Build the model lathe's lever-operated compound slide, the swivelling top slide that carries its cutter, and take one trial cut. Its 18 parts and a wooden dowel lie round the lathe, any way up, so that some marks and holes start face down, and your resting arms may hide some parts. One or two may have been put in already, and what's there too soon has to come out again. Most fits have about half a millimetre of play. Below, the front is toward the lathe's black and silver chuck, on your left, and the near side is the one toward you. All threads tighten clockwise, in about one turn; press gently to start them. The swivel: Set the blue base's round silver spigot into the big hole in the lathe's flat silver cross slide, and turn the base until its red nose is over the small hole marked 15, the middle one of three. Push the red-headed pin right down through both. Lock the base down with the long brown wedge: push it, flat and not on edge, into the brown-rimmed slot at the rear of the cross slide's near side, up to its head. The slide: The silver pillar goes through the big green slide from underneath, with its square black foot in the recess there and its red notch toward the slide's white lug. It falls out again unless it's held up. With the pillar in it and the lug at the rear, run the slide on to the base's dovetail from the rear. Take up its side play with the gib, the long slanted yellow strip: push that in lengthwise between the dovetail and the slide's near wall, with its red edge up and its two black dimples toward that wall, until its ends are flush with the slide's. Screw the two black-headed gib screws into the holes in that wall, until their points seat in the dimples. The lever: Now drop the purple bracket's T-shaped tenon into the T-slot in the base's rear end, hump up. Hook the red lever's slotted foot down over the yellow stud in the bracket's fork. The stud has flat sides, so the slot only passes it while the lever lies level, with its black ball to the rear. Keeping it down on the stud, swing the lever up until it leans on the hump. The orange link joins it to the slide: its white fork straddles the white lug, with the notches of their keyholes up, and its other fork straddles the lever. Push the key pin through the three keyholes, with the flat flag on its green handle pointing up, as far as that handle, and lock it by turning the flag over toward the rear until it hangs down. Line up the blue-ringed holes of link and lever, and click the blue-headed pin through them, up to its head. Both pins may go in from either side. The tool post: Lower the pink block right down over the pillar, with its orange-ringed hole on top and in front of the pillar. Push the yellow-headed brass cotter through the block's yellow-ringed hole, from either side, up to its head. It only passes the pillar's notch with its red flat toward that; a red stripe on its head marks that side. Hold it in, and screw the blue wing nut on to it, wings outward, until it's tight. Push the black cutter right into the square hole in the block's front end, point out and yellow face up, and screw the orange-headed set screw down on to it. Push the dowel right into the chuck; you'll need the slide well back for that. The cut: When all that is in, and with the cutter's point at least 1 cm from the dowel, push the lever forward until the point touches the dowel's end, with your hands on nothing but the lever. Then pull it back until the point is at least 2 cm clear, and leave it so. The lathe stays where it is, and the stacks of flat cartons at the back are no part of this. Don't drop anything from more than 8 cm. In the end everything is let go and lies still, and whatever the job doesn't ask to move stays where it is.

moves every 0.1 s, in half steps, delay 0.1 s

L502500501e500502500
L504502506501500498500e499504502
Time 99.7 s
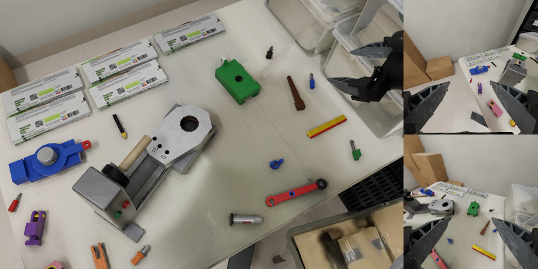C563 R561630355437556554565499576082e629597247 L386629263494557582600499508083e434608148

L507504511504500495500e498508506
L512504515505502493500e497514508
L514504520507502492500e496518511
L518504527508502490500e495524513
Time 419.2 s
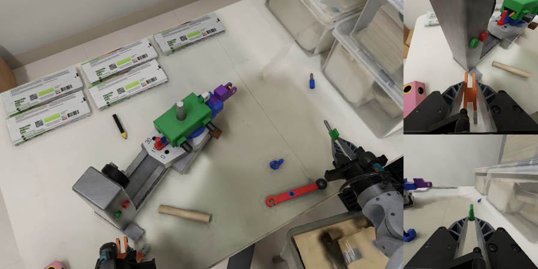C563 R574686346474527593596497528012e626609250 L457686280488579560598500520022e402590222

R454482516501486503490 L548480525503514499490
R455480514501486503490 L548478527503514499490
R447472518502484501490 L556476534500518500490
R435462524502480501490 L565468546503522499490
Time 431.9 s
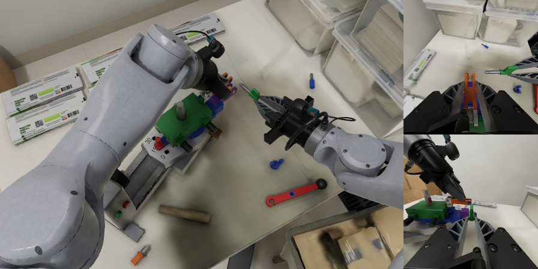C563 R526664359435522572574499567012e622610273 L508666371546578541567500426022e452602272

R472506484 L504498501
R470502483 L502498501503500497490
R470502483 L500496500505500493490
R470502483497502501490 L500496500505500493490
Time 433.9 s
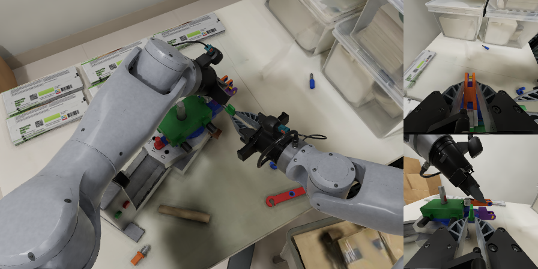C563 R513668351435524572575500567012e618622270 L509669371549575545567500426022e449606271

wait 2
R493500495498500499490
R488500492496500499490
R483496488
R486496491498498499490
R487498494
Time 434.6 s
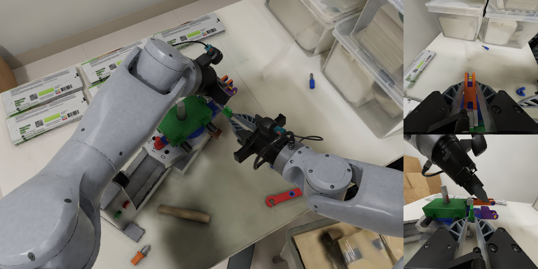C563 R511668350436526572575500567012e617623270 L509669371549575545567500426022e449606271

R492498499
R493498502
R497498503
R497498503
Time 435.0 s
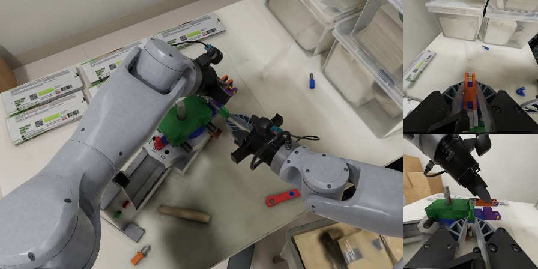C563 R509668349435526571574500567012e616624270 L509669371549575545567500426022e449606271

R497500503
R497502503
R496502505
R496500505
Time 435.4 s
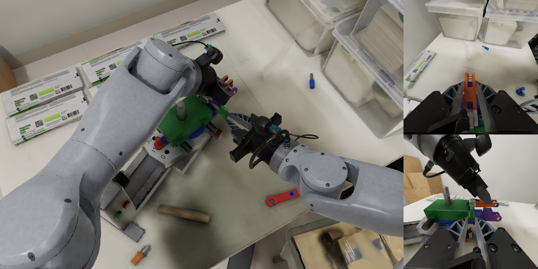C563 R508668350435526572574500567012e616625270 L509669371549575545567500426022e449606271

hold
hold
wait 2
R497502501
R497502503
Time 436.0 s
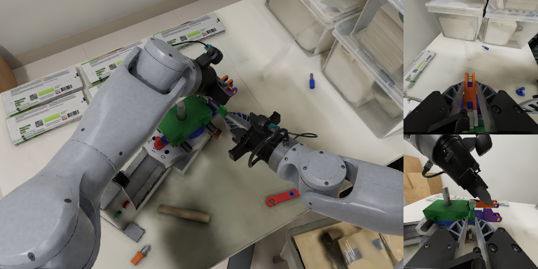C563 R508667351435526572574500567012e616625270 L509669371549575545567500426022e449606271

R497502503
R495502502
R495502502
R495502502
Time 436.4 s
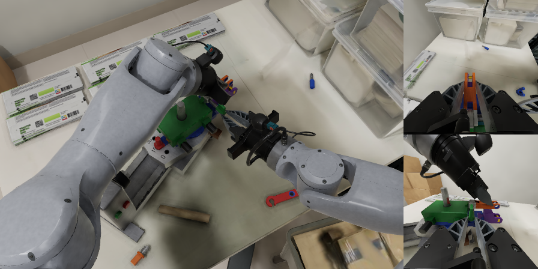C563 R507667351435526572574500567012e615626270 L509669371549575545567500426022e449606271

hold
hold
hold
hold
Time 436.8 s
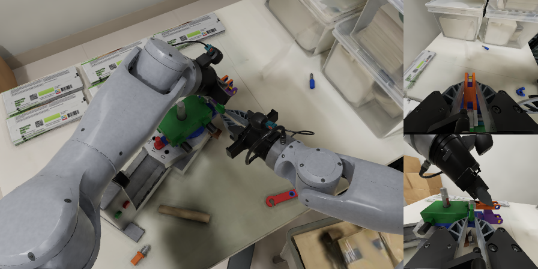C563 R507667352435526572574500567012e614627271 L509669371549575545567500426022e449606271

R497502501
R497502503
R496502505
R494502504
R494502504
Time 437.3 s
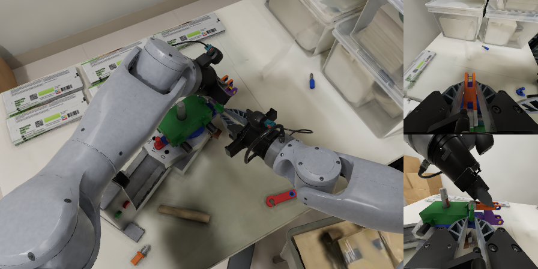C563 R506667353435526572574500567012e614628271 L509669371549575545567500426022e449606271

R496502505
R496502505
R496502505
R497502503
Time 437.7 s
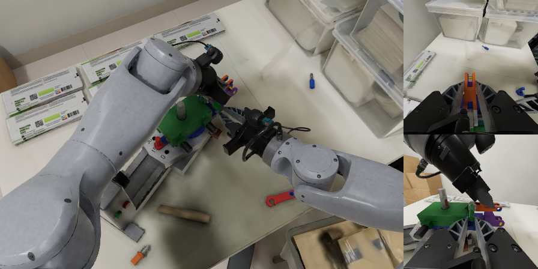C563 R505667354435526571574500567012e613629271 L509669371549575545567500426022e449606271

hold
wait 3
R499502502
R496502505
R495502507
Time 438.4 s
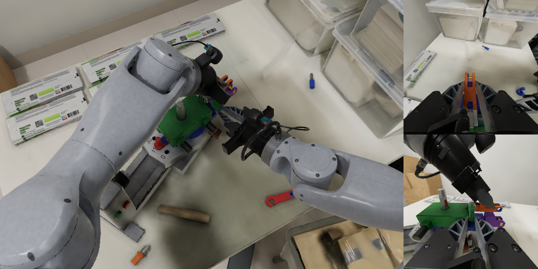C563 R505667354435526571574500567012e612629272 L509669371549575545568500426022e449606271

R495502507
R495502507
R495500507
R495500507
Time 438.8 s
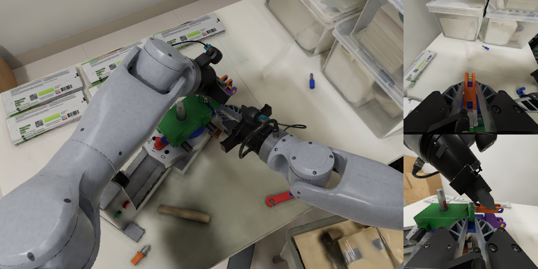C563 R503668355435526571574500567012e611630272 L509669371549575545568500426022e449606271

R495500507
R497500503
hold
hold
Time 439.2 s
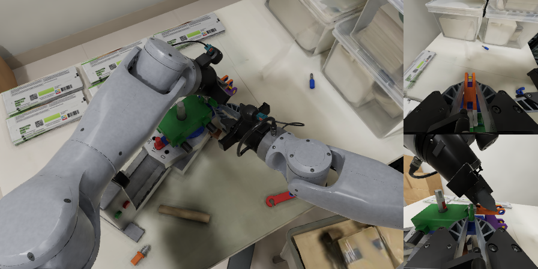C563 R503668356435526571574500567012e610631273 L509669371549575545567500426022e449606271

hold
R499500502
hold
R497500503
R497500503
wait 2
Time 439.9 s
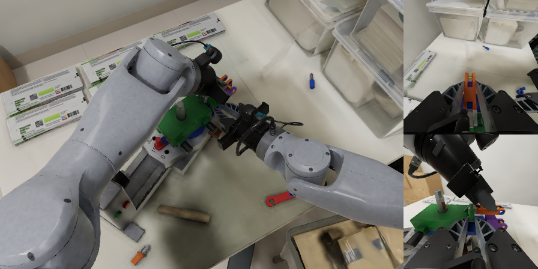C563 R502668357435526571574500567012e610632273 L508669371549575545568500426022e450606271

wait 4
L503504499497502503490
L503506499494502506490
L503506499492500510490
L503506499492500510490
